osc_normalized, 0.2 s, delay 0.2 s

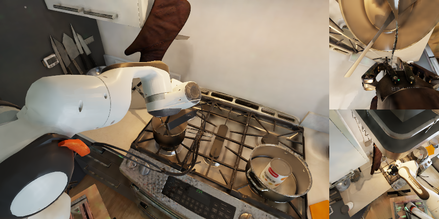R 538 291 187, 1 69 -73, -100 2 1, 39. Camera 214 -251 788, 40 59 -70, 82 -57 -1

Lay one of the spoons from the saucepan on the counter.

[-0.013, 0.018, -0.025, -0.009, 0.002, -0.009, 0.13]
